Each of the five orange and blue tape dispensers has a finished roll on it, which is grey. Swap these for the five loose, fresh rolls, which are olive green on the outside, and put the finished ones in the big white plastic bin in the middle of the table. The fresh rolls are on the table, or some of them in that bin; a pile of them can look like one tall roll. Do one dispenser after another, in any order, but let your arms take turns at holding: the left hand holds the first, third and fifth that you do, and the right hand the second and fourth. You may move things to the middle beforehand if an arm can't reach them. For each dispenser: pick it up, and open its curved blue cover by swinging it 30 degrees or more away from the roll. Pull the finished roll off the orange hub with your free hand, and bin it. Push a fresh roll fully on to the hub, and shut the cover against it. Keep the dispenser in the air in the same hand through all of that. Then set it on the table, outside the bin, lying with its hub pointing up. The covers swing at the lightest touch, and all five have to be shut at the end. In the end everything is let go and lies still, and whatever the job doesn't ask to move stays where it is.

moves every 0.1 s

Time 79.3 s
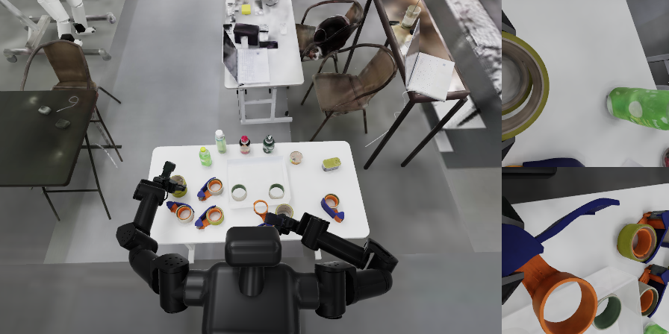C560 R514837362447579532526480594044e607770294 L395848423528581551588500453090e390766318

L519485490501506500490
L525488487502508501490
L528491485502510501490
L529493484502510500490
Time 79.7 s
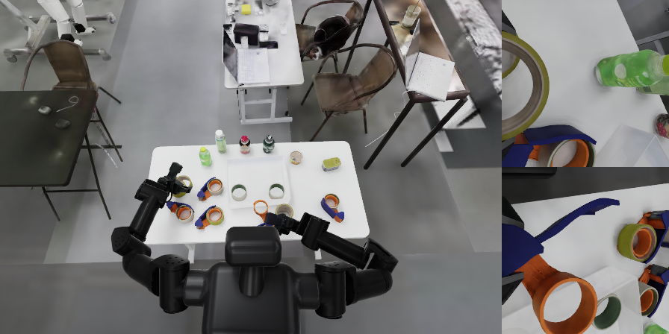C560 R514837362447579532526480594044e607770294 L404843420532580550583501444090e385766313

L530493484502510500490
L530494484502510500490
L530493484502510500490
L530493484502509500490
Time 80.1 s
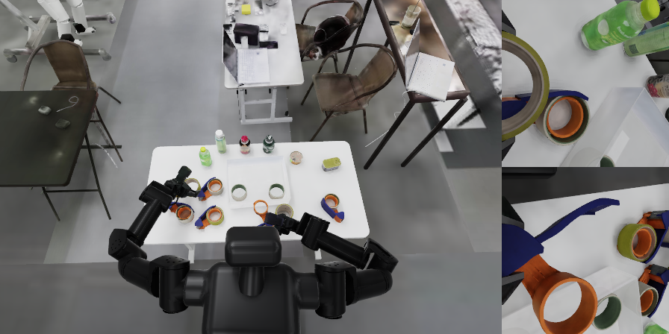C560 R514837362447579532526480594044e607770294 L418839413540578547573503432090e382765309

L531493484502510500490
L531493484502510500490
L531492485502510501490
L531492485502510501490
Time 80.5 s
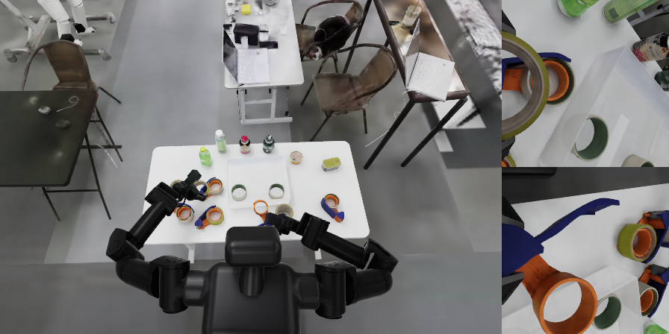C560 R514837362447579532526480594044e607770294 L432836407547577543563506422090e381764307

L531492485502510500490
L530492485502510500490
L531492485502510500490
L532491485502510500490e503505499
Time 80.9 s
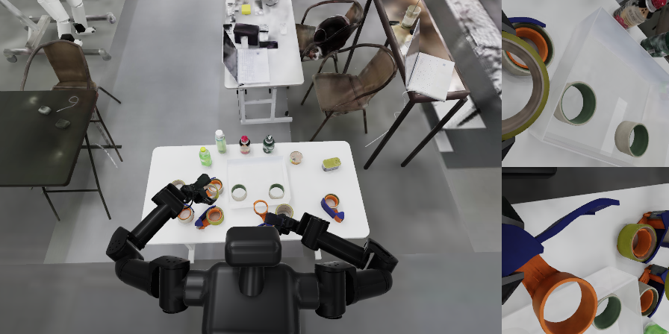C560 R514837362447579532526480594044e607770294 L444833401552576538551508414090e381765307

L532490486502510500490e503505499
L534491485502509499490
L533492485503510499490
L533491485503510500490
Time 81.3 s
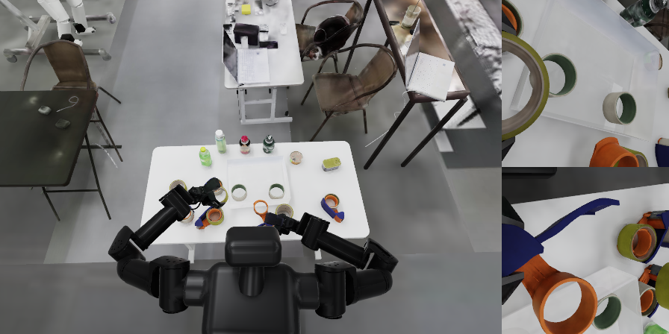C560 R514837362447579532526480594044e607770294 L457830396557575533539511408090e382766307

L533491486502510500490
L534490486502510499490
L533490486503510499490
L533490486503510500490
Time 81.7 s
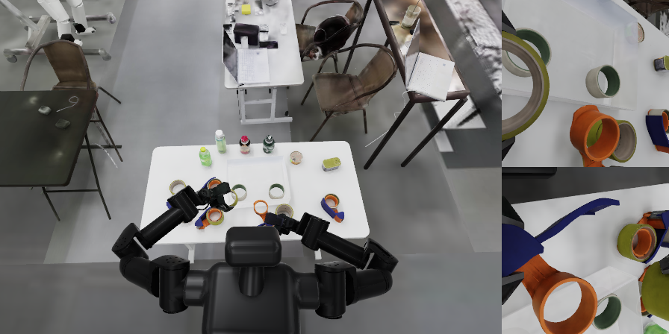C560 R514837362447579532526480594044e607770294 L470826390561574527525514404090e384767310

L533490486502510500490
L534489486502510500490
L534489486503510499490
L534489486503510499490
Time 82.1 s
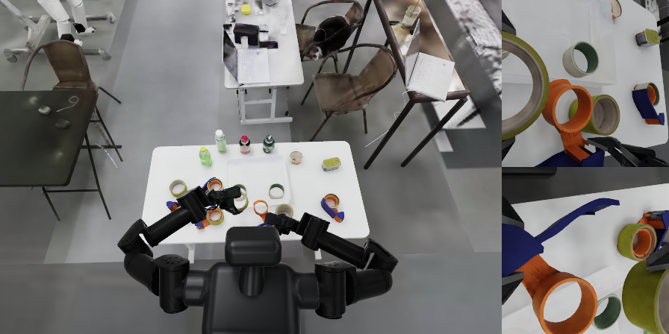C560 R514837362447579532526480594044e607770294 L483823384565573520512517402090e388768314

L533490486502510500490
L533490486502511500490
L532491488503510499490
L529494490502507499490
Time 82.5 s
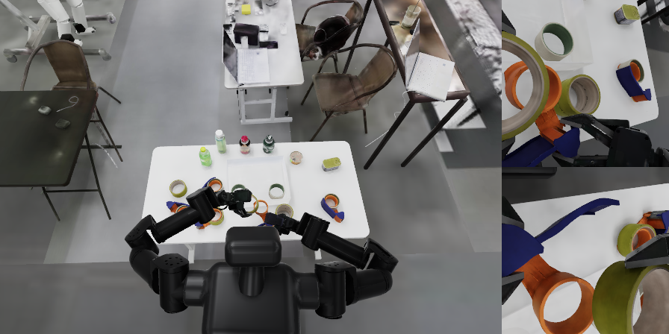C560 R514837362447579532526480594044e607770294 L495820379567573513498520402090e393770318

L521496493501505500490
L517499497501504500490
L515502500
L513503500
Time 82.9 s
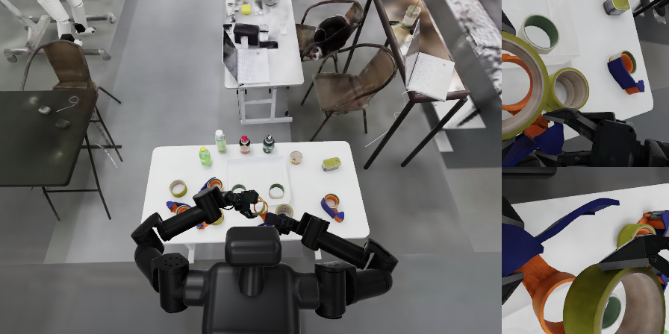C560 R514837362447579532526480594044e607770294 L502820378568573511494520402090e397771321

L511503500501501500490
L507502501
L507502501
L507503502
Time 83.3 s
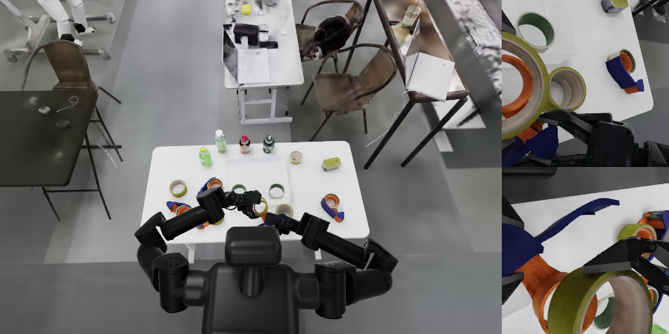C560 R514837362447579532526480594044e607770294 L505822378568573511493521402090e399772322

L507503502
L506503502
L504501502
L502500501
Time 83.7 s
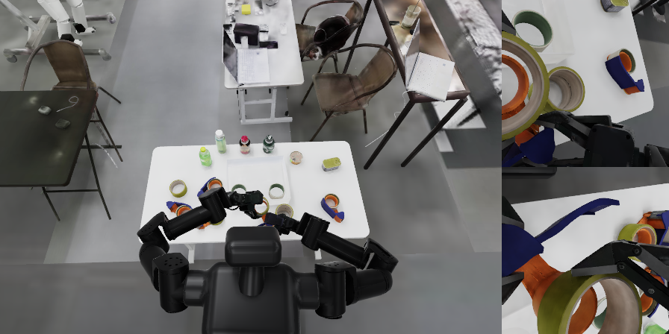C560 R514837362447579532526480594044e607770294 L507823378568573511493521402090e401773322

hold
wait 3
L501502501
L501504501499501500490
L500505500
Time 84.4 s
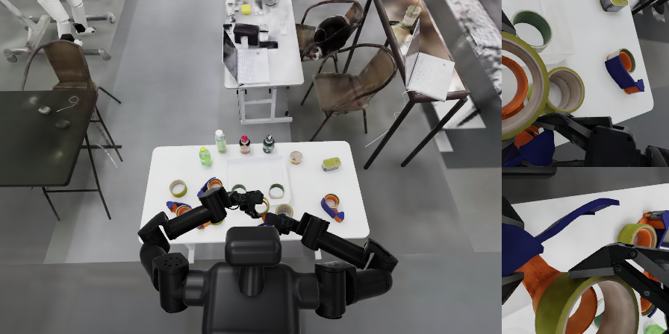C560 R514837362447579532526480594044e607770294 L507824379568573510492521402090e402773323

L500505501498501500490
L500505500
L500505501
L502505500
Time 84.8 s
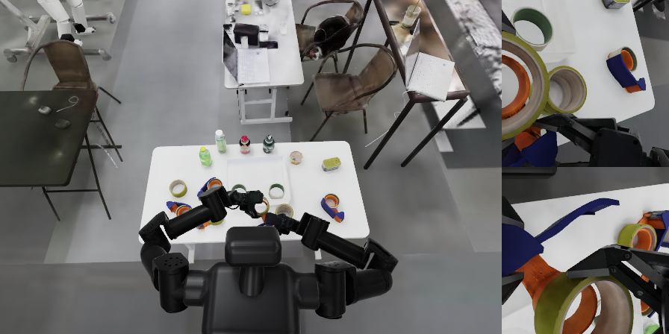C560 R514837362447579532526480594044e607770294 L507826379568573509492519402090e402773323

L503505499
L503504499500500501490
L503504500
L502505500500499504490
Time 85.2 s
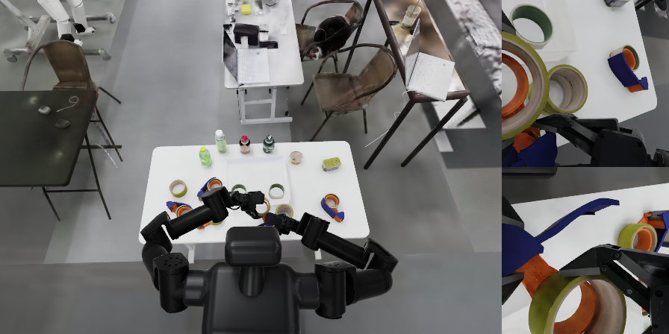C560 R514837362447579532526480594044e607770294 L508828379566574509492519402090e404774324

L501505501501498507490
L502504501501499506490
L502505501501500504490
L500505501500500503490
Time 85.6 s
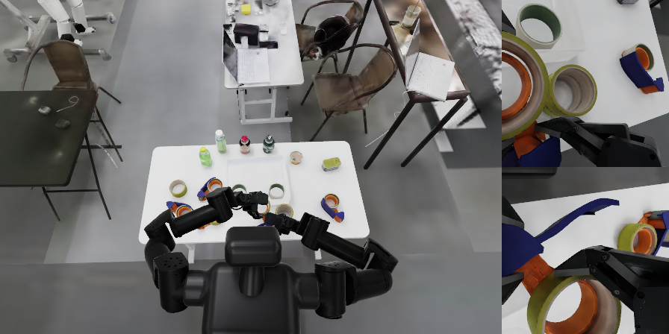C560 R514837362447579532526480594044e607770294 L508830380560579511492519402090e407773326

L499506500500499503490
L499506501500499503490
L500506501
L500506502
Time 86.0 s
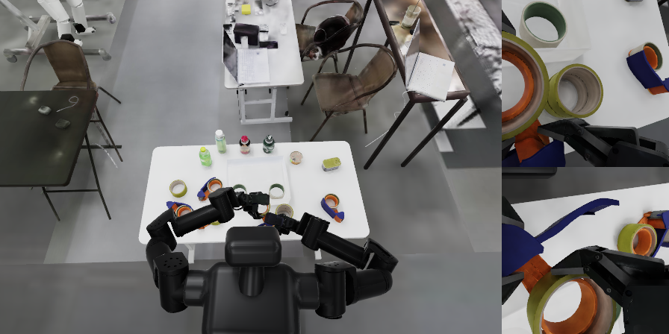C560 R514837362447579532526480594044e607770294 L508832381558581511492519402090e408773326

L500507501
L500507500
L500507501
L500508501
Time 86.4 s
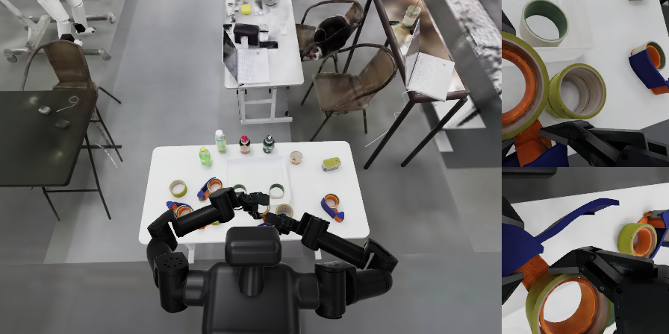C560 R514837362447579532526480594044e607770294 L508835381558581511492519402090e409774326

L499507501
L499504500
hold
hold
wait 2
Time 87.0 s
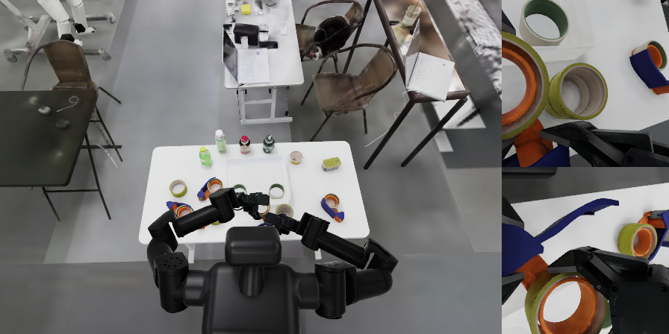C560 R514837362447579532526480594044e607770294 L508836381558581511492519402090e409774326

L500500500500500501518
L500499500500500500518
L499493499500500499515
L498487498500500499506
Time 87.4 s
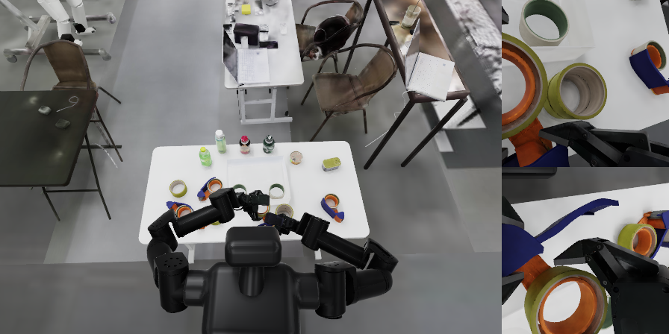C560 R514837362447579532526480594044e607770294 L508835381558581511492519402107e408774326

L495478496
L493470495
R502498504497501501490 L492466499501499499500
R503495507494501503490 L491466503501498498500
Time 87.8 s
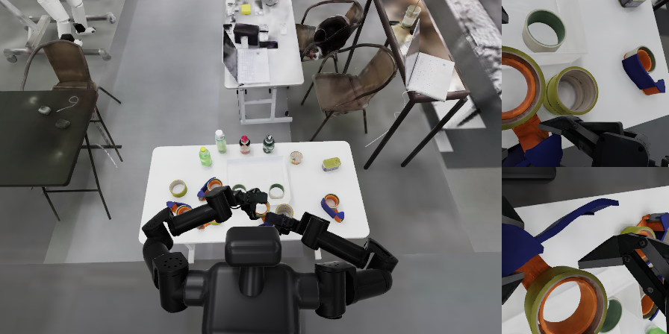C560 R514837361446579529526483595044e607770294 L506825379558580512493519402107e405772326

R507490516490503505490 L489471511500495495460
R509486520487504506490 L487475519500491492460
R511483524486504506490 L485480524500488490465
R511483525485504507490 L486482526500488489484
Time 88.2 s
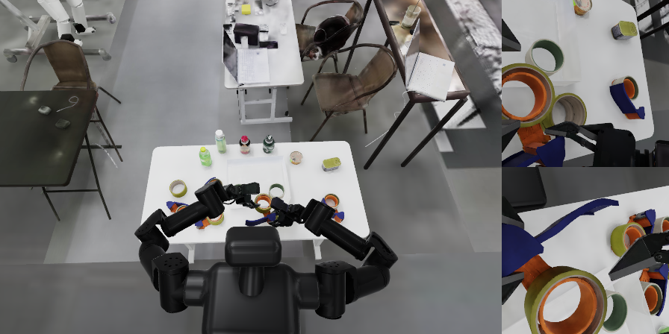C560 R517832367439578513530508595044e605769300 L501814388566573521509520402067e400771323

R511483526485505507490 L484484527500487489500
R511483525484505507490 L483485528500487489500
R510482525484505508490 L480488524499487491500
R510482525484505508490 L477490522499487493500
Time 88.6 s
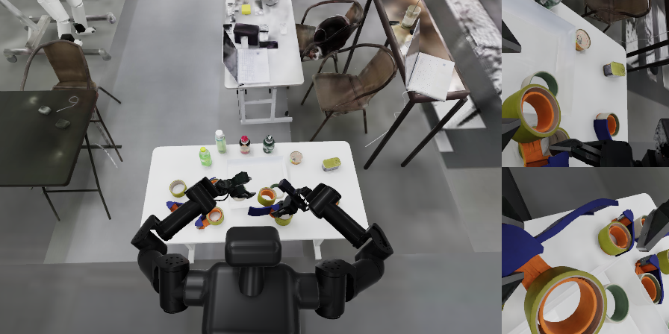C560 R520826375431572497533535588044e602767309 L494807399570563534530518406066e398774318

R510483524484505507490 L472494517499487495500
R509483524484505507490 L468498514499486497500
R509483523484505507490 L466500511498486498500
R509484522484504507490 L466500510498487498500
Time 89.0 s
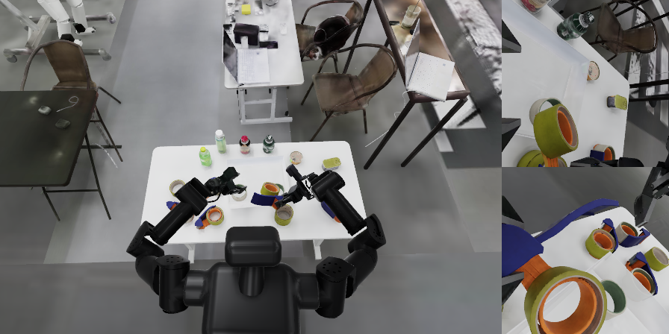C560 R524819383423562484533559574044e596765318 L481806405565560547549515414066e395775313

R510486522486506507490 L465500511498487499500
R512488522489509506490 L465500510498487499500
R514492520494512506490 L466499510499487498500e499508486
R516494520499515505490 L466500510498486499500e501508487
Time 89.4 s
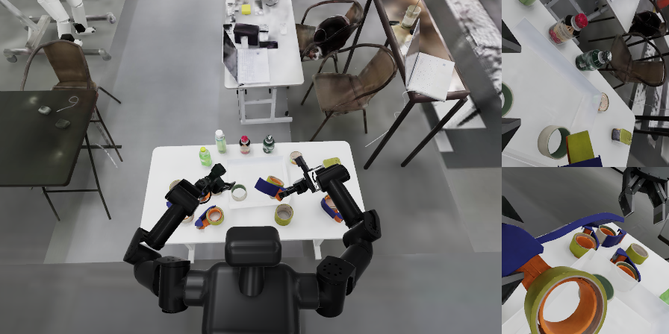C560 R528815391416554488536570561044e593763323 L466807410555561558565512425066e393777308

R518498517502518505490 L468500509498486498500
R521501516503519504490 L468498510499487498500
R520502514504518503490 L467499510498487498500
R519502513504517502490 L468499511498487498500
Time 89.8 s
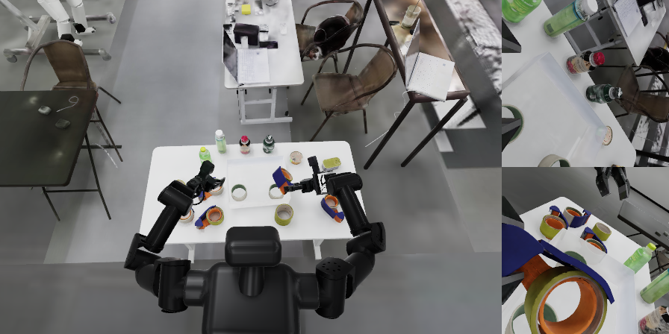C560 R535815399414550514549569554044e596768315 L452806414543561566579509439066e394780304

R519509509504514497490 L467500511499487498500
R519515506505511492490e502515480 L468501510499487498500
R517519502505508488490e501512482 L472508505497487499500
R516522499504507485490 L477512501497488498500
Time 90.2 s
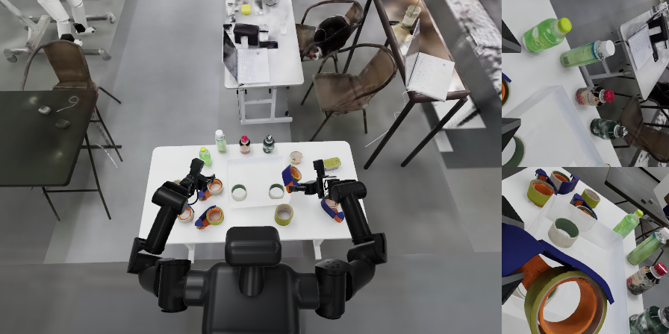C560 R543820402424558529564558551044e598772308 L440808417532562572588508454066e395782303

R516525498504505484490 L484521495496490498500
R518525499504505483490 L487529491495490499500
R517525499504505482490 L490532488495491499500
R516525498503505483490 L490533487496491499500
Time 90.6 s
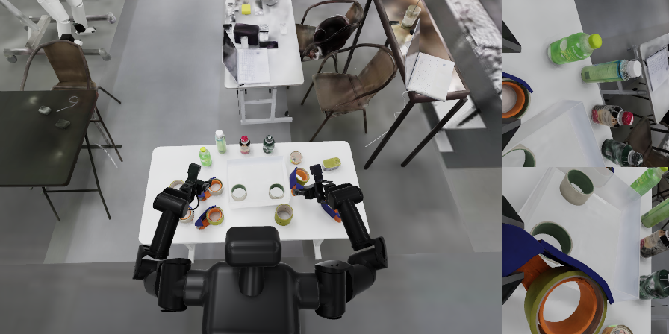C560 R550830403444573540580536548044e598775304 L433818415522566572594505467066e400786298

R516526498503505483490 L490533487496491499500
R515527497503504483490 L491534486495491498500
R511526497503504485490 L491532487495491498500
R509524498503503487490 L492529489496492499500
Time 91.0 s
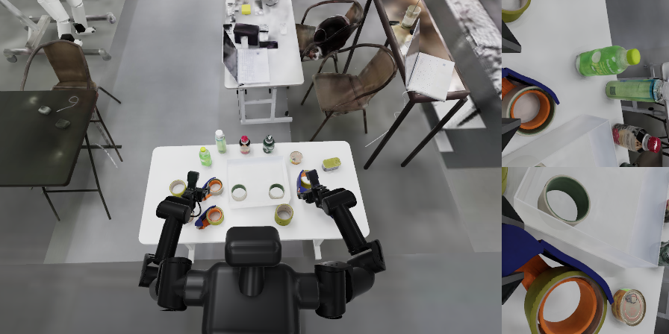C560 R558841403469582549590509542044e597778301 L428832409512570570598502482066e405791292

R505518497502502492490 L495520492497495499500
R503516497500501496490 L496516493497496499500
R502515499500501497490 L495513495498495499500
R502515499500501497490 L496512496499496499500
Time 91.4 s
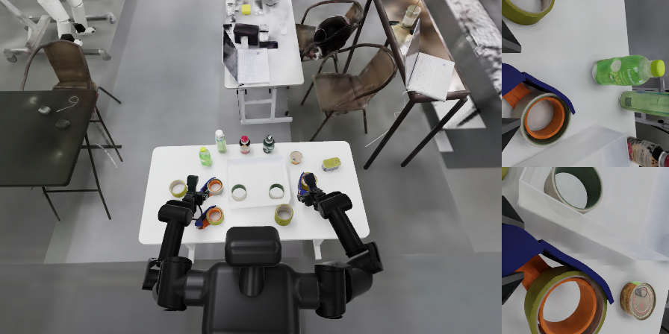C560 R560847403476583551591502541044e595780300 L426839407508572568599501488066e408793290

R501512499 L497510496499497500500
R502511498500500498490 L497509497499498500500
R502507498 L500504498
R501507498 L499503498499499499500
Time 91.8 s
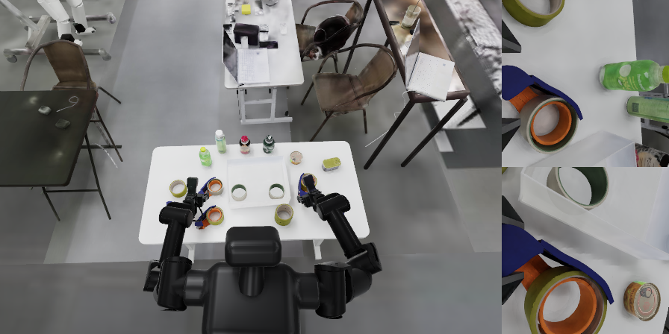C560 R560850403477583551591500541044e594781299 L425842405506573568600501491066e409793289

R501508499 L499504498499498499500
R500509499 L498506498
R500509499 L498507498499498500500
R501507499 L499504498
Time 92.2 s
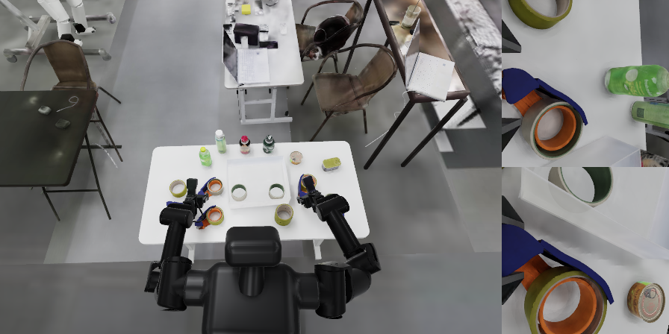C560 R560853403477583551591500541044e593781299 L424845405504574567600501494066e410794288

R501504499 L501501500
R500502499
hold
R500502499
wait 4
L500506502
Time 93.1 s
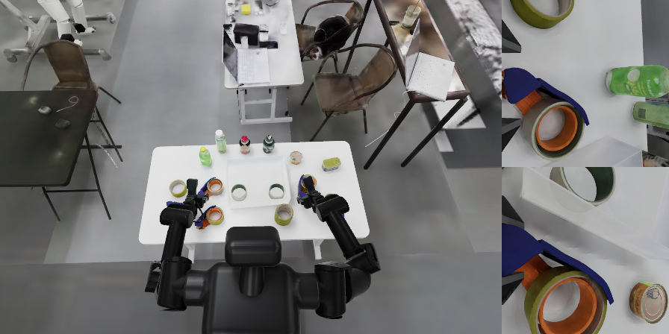C560 R560854403477583551591500541044e593781299 L424845405504574567600500494066e411794289

R500500501 L500512503
R500504500 L501522503
R500508500501501500490 L502526505
R500512500 L502527505
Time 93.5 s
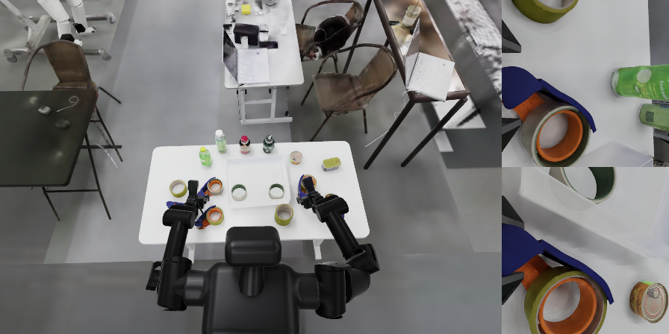C560 R560856403478582552592499540044e593782299 L424854407504574567600500494066e412794290

R500516498 L502524505499501499500
R500512499 L501516503
R500507499 L500510502
R500502500500500500521 L501504501500501501460
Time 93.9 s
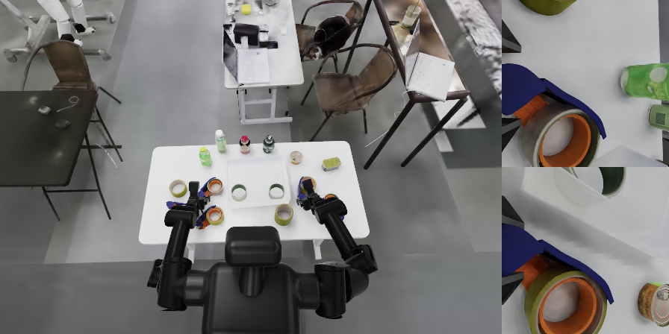C560 R560859403478582552592499540044e591783299 L424859408505574567600500493060e412794292

R500501500500500500521 L502502500500501501460
R500501499500500500518 L501500500500500500460
R500502499500500500506 L500500500500500500460
R500502498 L500500500500500500460
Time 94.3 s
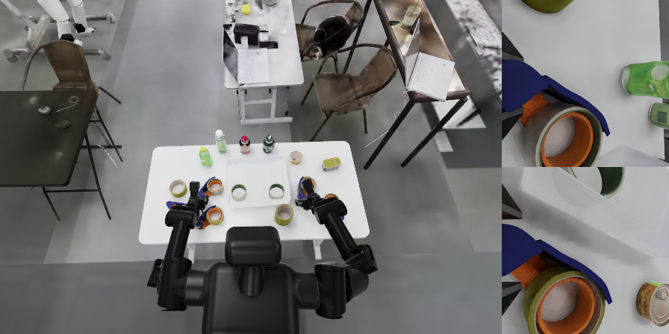C560 R560859403478582553592499540063e591783299 L424860408505574567600500493043e412794292

R500501498 L500500500500500500460
hold
R501494499 L500494500
R501488498 L500488500
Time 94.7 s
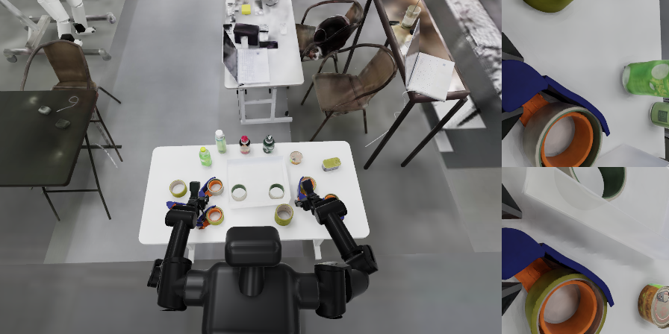C560 R560858402478582552592500540064e592783298 L425859408505575566600500493043e412794292

R503478497500500500540 L500479500500499497490
R504472495500500500540 L499474499500499495490e491497498
R501469495501499500531 L500473497500497491490e492498496
R497469494501497500512 L499476495499496488490
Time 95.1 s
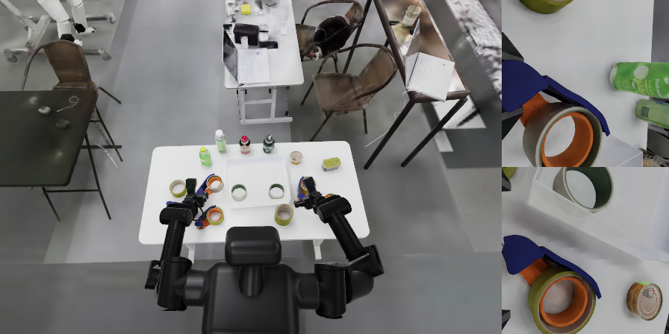C560 R560848400477583551591500541105e596780296 L426849407512575566599489495043e410793291

R488473493502494500500 L501479492498495484490
R482477493503492500500 L503480492498495482490
R475482491502490500500 L503481492498495481490
R472484490502489500500 L503481492497495481490
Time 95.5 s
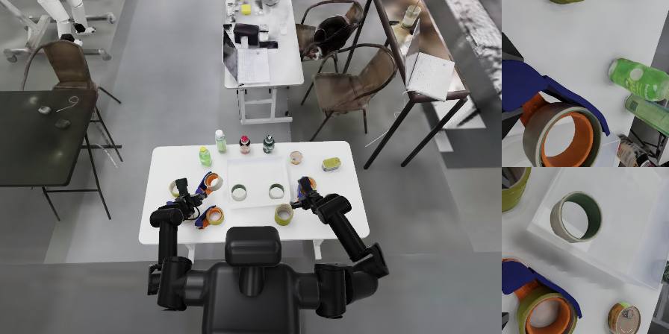C560 R552839396471581551585499552106e599778296 L428841403527572564593463503043e412794289

R470483491503488500500 L503481491497495482490
R471483492503488499500 L503480493498494482490e502501496
R470483492503488499500 L505481493499495482490e498501492
R470482492503489500500 L503486489499496485490
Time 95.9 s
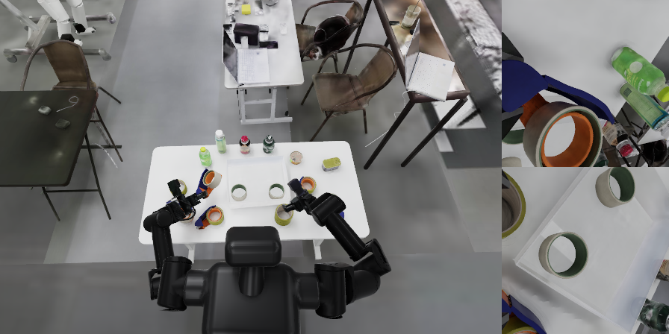C560 R539833392463579548576496565106e600776297 L431833400541564565580440509043e414795286

R470482491503489500500 L509491485502497490490
R470483491503488500500 L518493484506499493490
R470483491503488499500 L525498480509502498490e494499459
R471482492503488499500 L528502478511503503490e489496455
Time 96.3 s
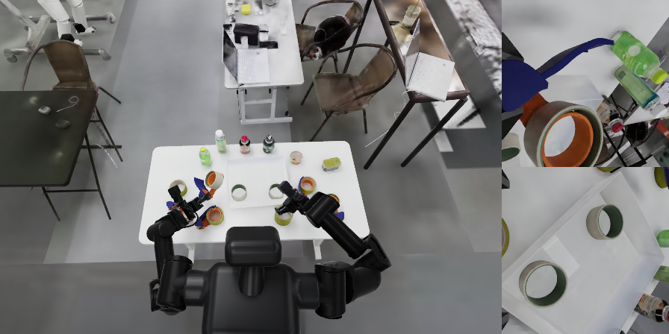C560 R527827388455578544564494577106e600775300 L438829395544553572575434503043e415796276

R470482492503488500500 L530507474509506507490
R471483492503488500500 L530507475507507509490
R470483492502488500500 L528503481506508512490
R469482492503488500500e493499514 L528503483505508515490e484493489
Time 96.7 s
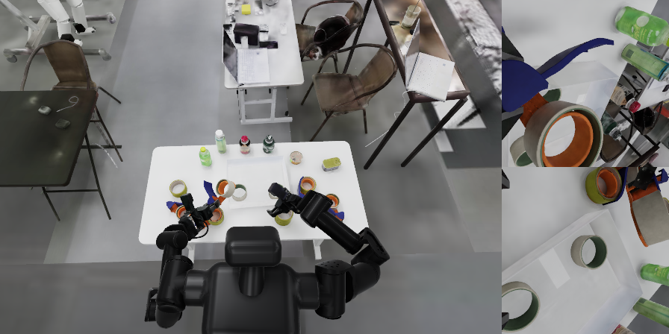C560 R515820384448577538550491586106e599773305 L449831387542553574584447490043e413795265

R469481492504488500500 L527502486505509516490e482492495
R468482490503489500500 L527503484505510517490
R470484492503489500500 L526501486505509517490
R469485493503488500500 L527501486505509516490
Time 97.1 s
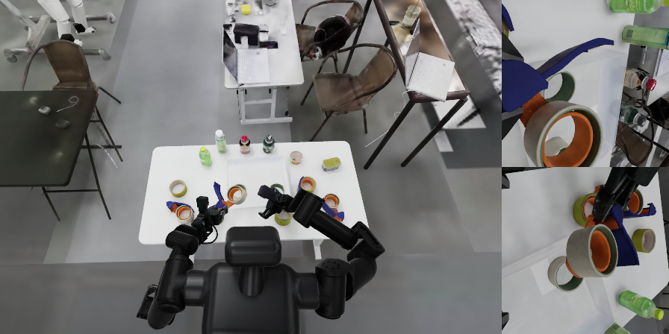C560 R503814380443576532535488593106e596772310 L458833382536558573593472476043e408793264

R474494496503488499500 L527501487505510516490
R477501498503489500500 L526500488505509515490
R488504500501493500500 L517498493503506509490
R493508502501495500500 L514498495502505507490
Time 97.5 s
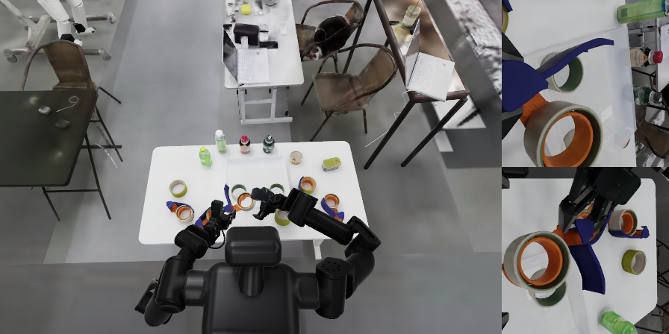C560 R495815378439575526522485596106e594771315 L466834378533561572593490466043e406792266

R495510504502495500500 L510499496503504508490
R495512501500495499500 L512498495503504506490
R496509502500496499500 L510499496502503505490
R496506503 L508499498502502504490
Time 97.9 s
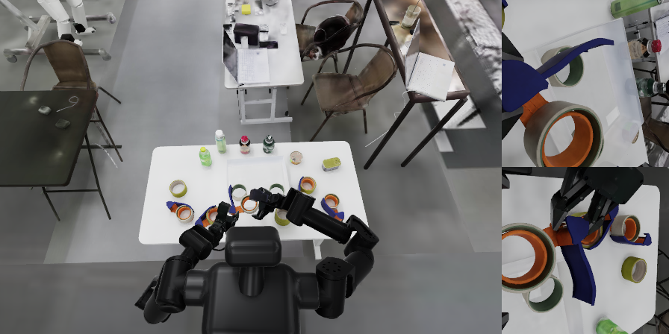C560 R493819379438575523516484597106e593770316 L470834376530562572592500462043e406792268

R497506502501498500500 L506498498502502504490
R497506502 L506498498501502504490
R498506502501497500500 L506498498501502503490
R497506502501497500500 L506498499502502503490
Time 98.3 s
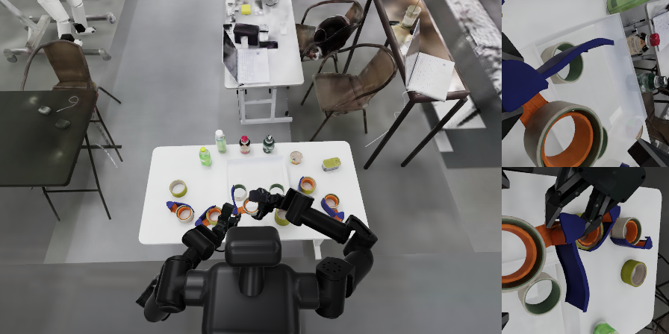C560 R492821380437574522513483598106e593771316 L472834375529563572591505459043e406793270

R499504502 L504499499501502502490
L502498500
L500498501
hold
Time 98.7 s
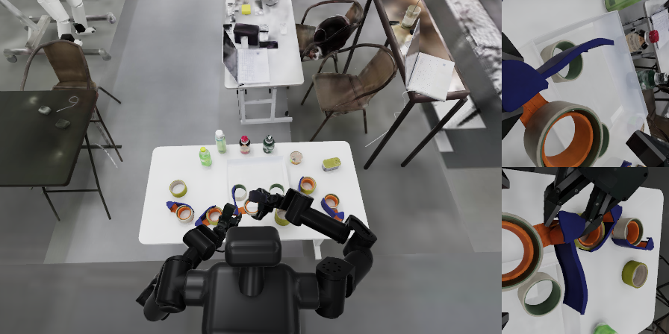C560 R492822380437574522513482598106e592771316 L473834375529563572591506458043e406793270

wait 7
R498505501
R496510502
R495515503500501499500
R495517503
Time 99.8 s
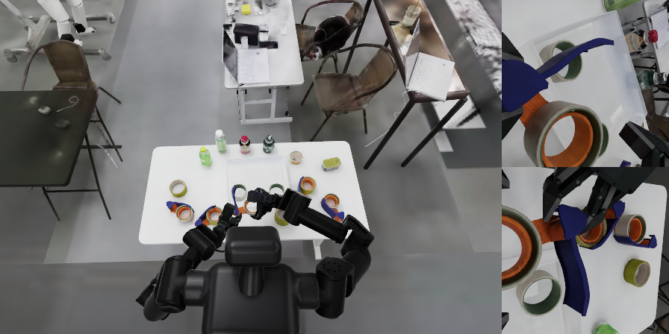C560 R490826382437575522513481597106e590772317 L473834375529563572591506458043e406793270

R496513500
R498509500
R499505500499501500460
R500502499499501500460
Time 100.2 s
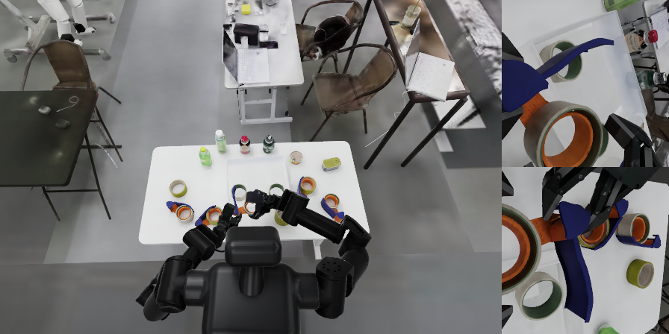C560 R489829382438575522513482597092e589773317 L473834375529563572591506458043e406793270

R500501499500501500460
R500501500500500500460
R501501500500500500460
R501501500500500500460
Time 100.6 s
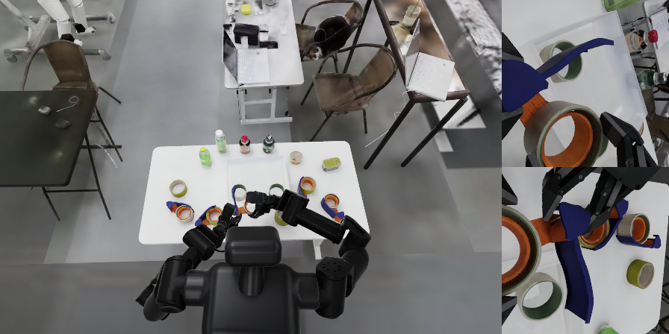C560 R489829382438575522513482597086e589773317 L473834375529563572591506458043e406792270

R500495499
R500489497
R500478497
R499470497
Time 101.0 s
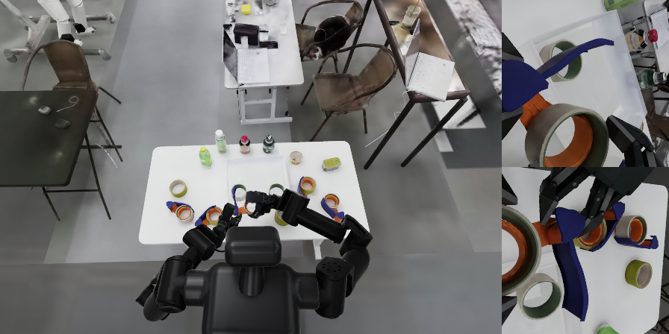C560 R490824380438575522514483598086e590772317 L473834375529563572590506458043e406792270

R499467500501502501490
R501468504501504501490
R504474514501507502490
R507478523500510503490
